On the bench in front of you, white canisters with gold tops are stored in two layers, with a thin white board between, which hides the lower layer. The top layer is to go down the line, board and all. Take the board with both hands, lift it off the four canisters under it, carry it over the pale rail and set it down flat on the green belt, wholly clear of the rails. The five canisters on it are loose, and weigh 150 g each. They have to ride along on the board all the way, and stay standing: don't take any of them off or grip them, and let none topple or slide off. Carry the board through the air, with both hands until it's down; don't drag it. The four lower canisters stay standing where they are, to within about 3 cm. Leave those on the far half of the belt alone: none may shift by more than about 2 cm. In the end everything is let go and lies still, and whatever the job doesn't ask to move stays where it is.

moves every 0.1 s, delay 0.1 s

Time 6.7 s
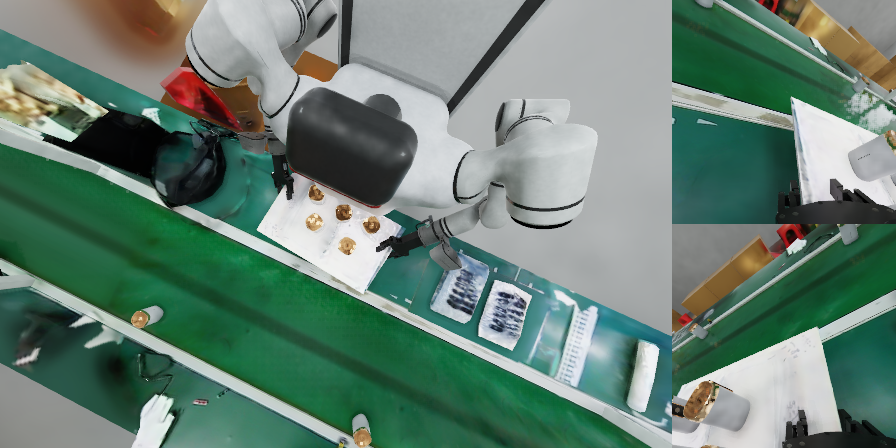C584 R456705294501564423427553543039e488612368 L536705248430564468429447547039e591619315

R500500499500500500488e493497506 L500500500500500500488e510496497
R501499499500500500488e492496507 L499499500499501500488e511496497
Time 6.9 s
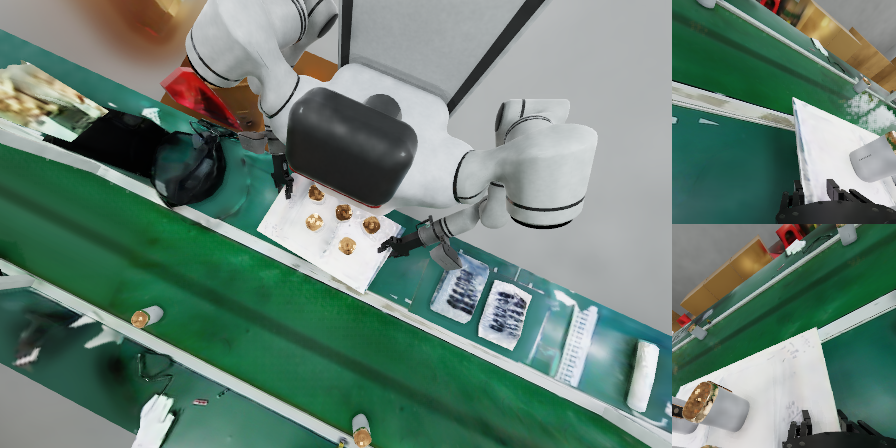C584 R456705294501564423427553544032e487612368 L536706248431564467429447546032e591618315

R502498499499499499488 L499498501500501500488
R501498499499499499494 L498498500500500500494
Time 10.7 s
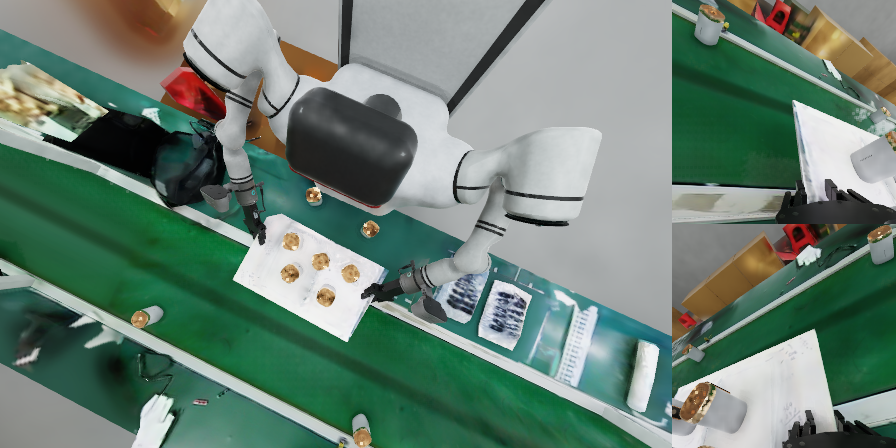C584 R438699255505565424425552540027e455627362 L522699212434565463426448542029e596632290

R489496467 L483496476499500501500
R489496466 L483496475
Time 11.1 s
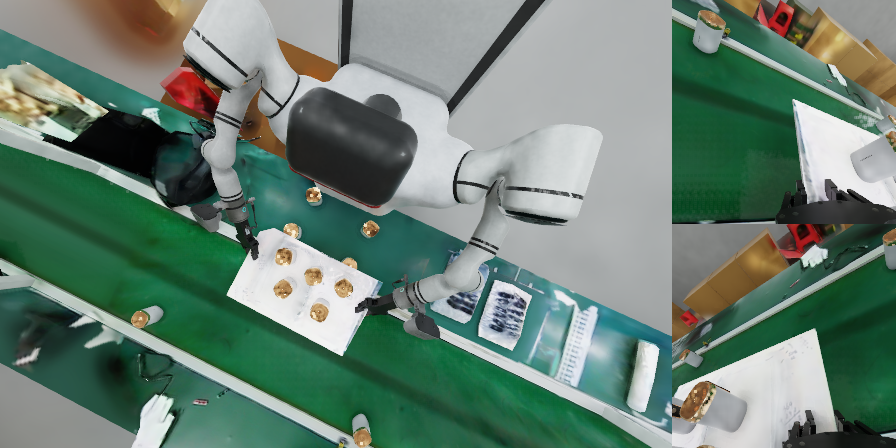C584 R432700243507565425424552539027e448633352 L517700202434565462425448540029e594636280

R489498465498499500500 L481499474e497503470
R488502464 L480503472e497502466
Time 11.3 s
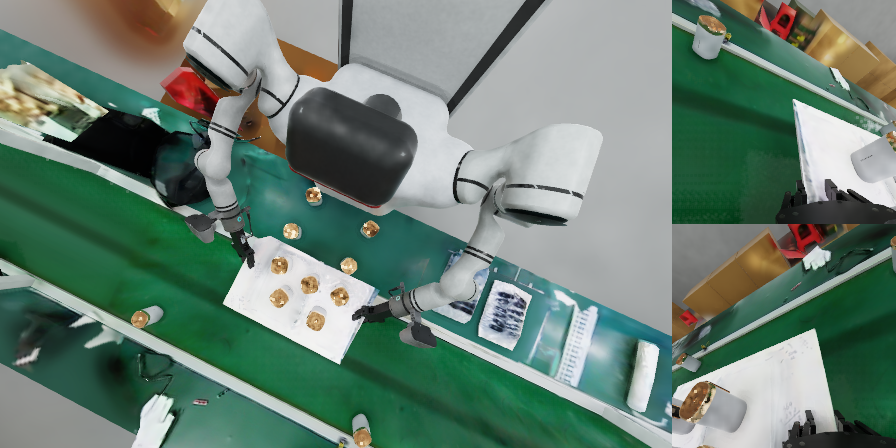C584 R429700237507566425424552538027e444635346 L515700197435565462424448540029e592637274

R492499472 L484499478
R494500473497500499500 L485501480499500502500
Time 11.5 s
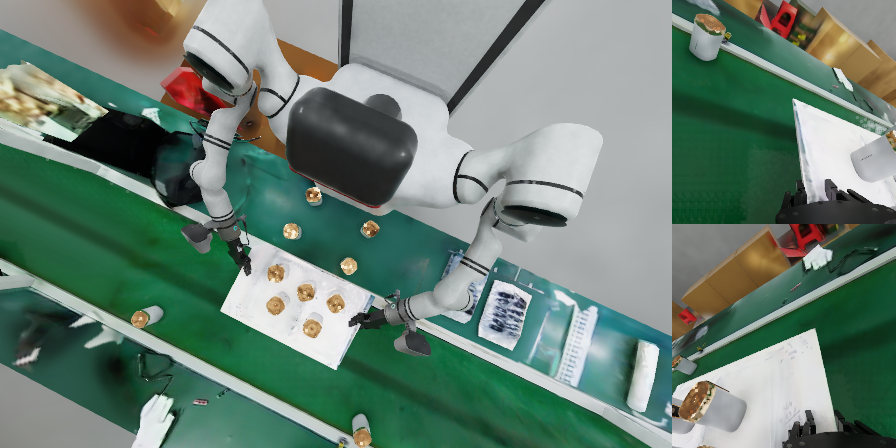C584 R427702231507566425423551538027e441636341 L512702191435566462424448540028e591638268

R493506471 L484507478
R492507471 L482508477
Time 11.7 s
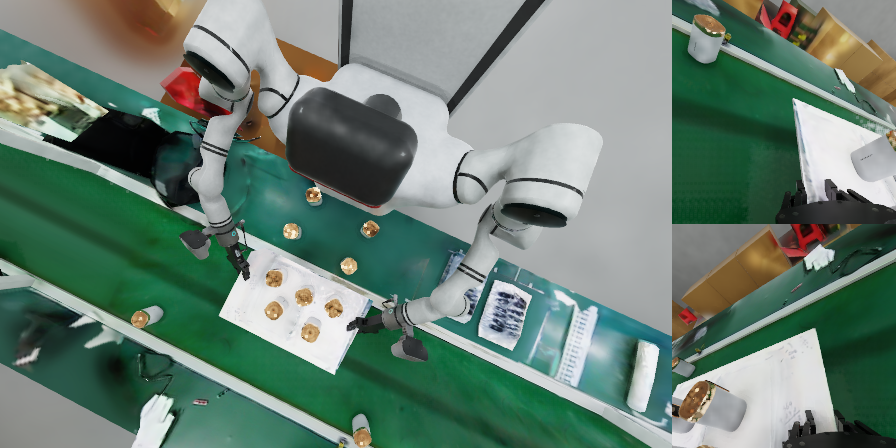C584 R425704228508566425423551538027e439637337 L511704188435566462424448540028e590638264

R494507474 L483508480e492498476
R496509479 L486509485e494497479
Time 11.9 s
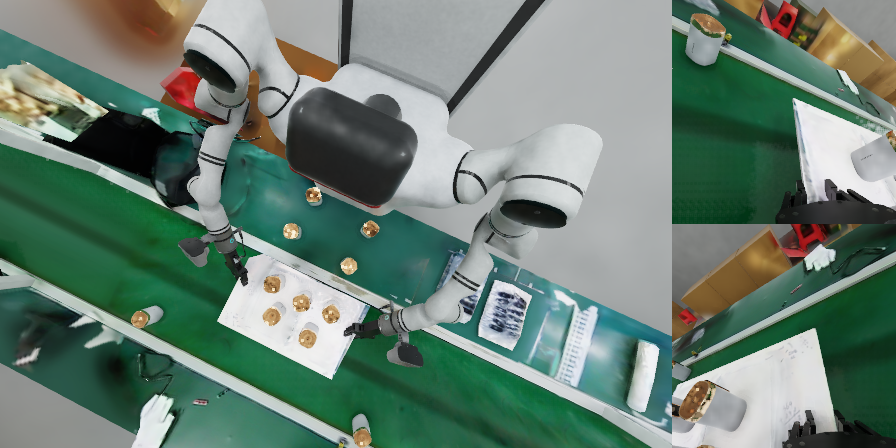C584 R423707223508566425423551537027e437637332 L509707183435566462424448540028e588638259

R498509481 L488508487
R500509485 L489509491
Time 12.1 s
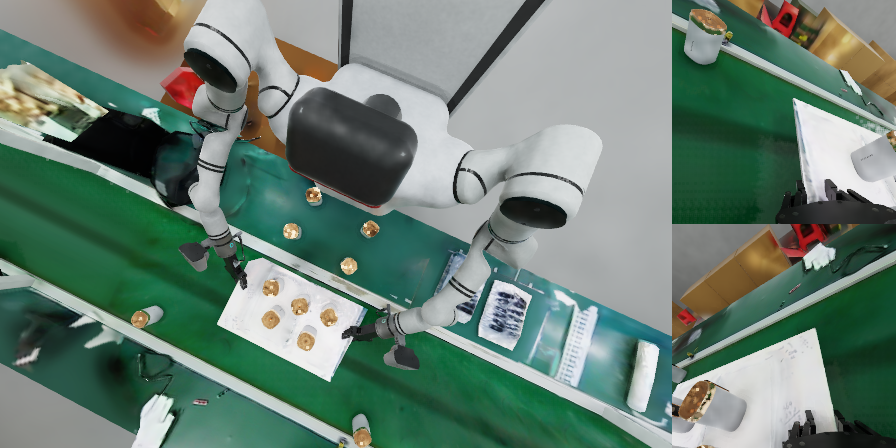C584 R422710220508566425423551537027e436638328 L507710180435566462424448540028e586638255

R500509488 L490509493
R501509490 L491509496
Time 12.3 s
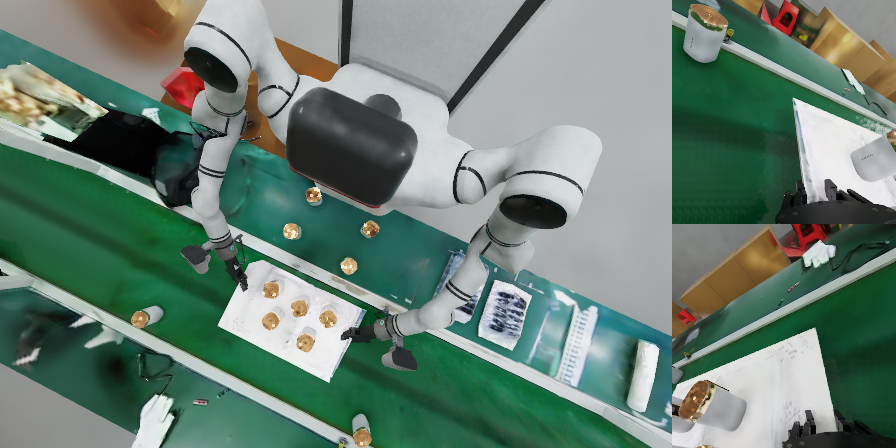C584 R421713219508565425423551537027e435638325 L507713179435565462424449540028e584638253

R502508492 L491508498
R502503493e497499494 L492503499
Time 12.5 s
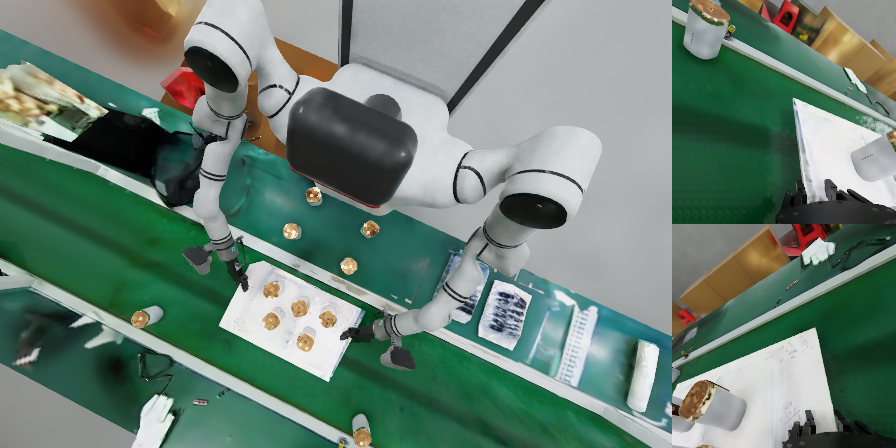C584 R421716218508565425422551537027e436638323 L507716178435565462424449541028e582638252

R503502494e497499495 L492502500
R502502495 L492503500e497499496
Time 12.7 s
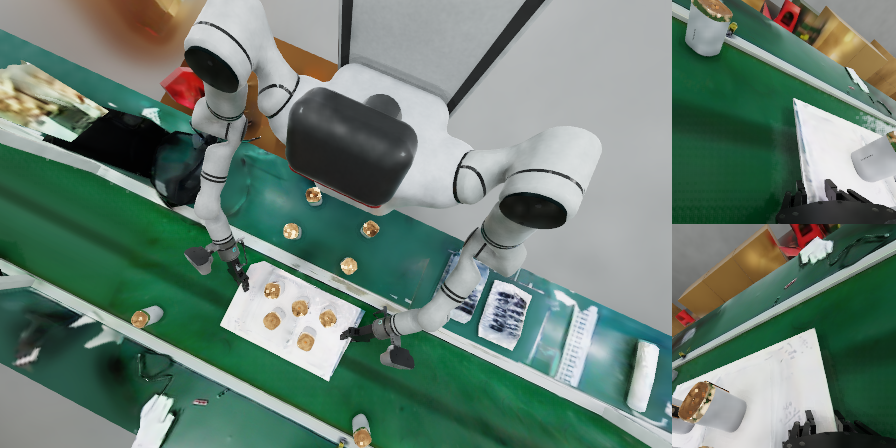C584 R421717218507565424423552537026e435638322 L507717178435565461424449540028e581638251

R503503495 L492503501e498499495
R504502494 L494502500
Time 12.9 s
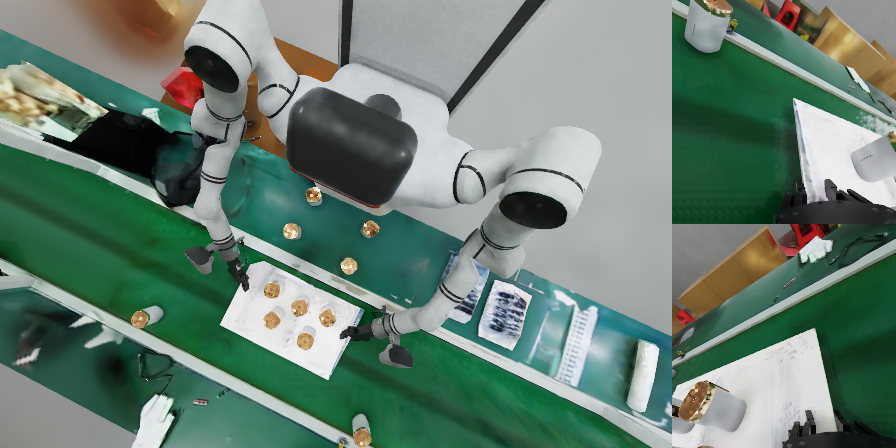C584 R420718218507565424423551537026e435638321 L506718178435565461424448540028e581638251

R505503495 L494503500
R504502496 L493502501
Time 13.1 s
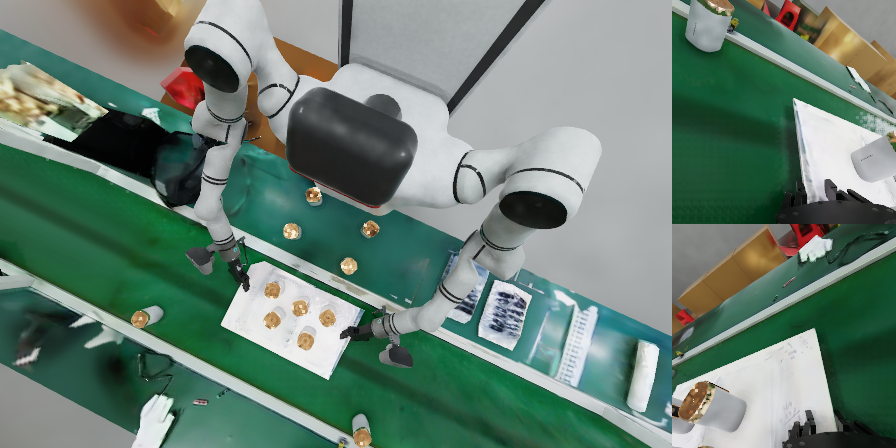C584 R421720217507565424423552537026e436638320 L506720178435565461424448540028e580638250

R504501495 L493501501
R504501495 L493501501
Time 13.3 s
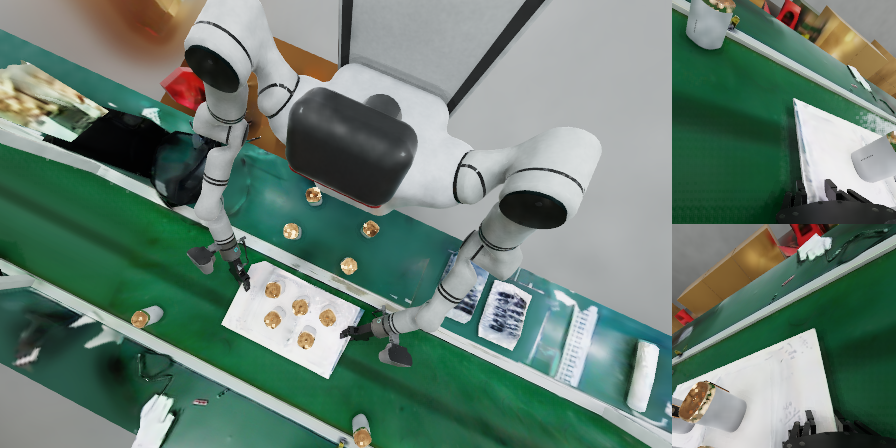C584 R421721217507565424423552537026e436638319 L506721178435565461424448540028e579638250

R504500496 L493500501
R504498496e497499499 L493498502
